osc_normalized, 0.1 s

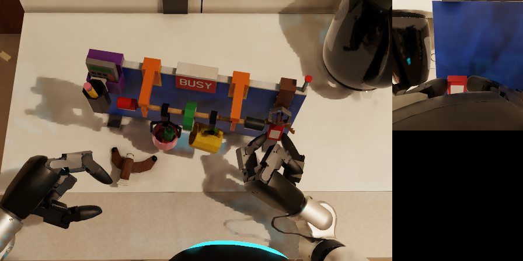R 353 -87 106, 100 -6 -4, 6 100 -1, 22, tips -30 69 126, -26 99 122, -56 44 54. L 201 169 184, 0 -89 -46, 90 -20 39, 33, tips 7 66 131, 4 107 135, 43 41 59. Camera 16 30 871, 40 2 -92, 10 -100 2

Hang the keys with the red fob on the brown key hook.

[-0.002, 0.000, 0.000, 0.000, 0.000, 0.000, 0.84, 0.000, 0.000, 0.000, 0.000, 0.000, 0.000, 0.000, 0.000, 0.000, 0.000, 0.000, 0.000, 0.000, 0.000, 0.000, 0.41, 0.000, 0.000, 0.000, 0.000, 0.000, 0.000, 0.000, 0.000, 0.000]
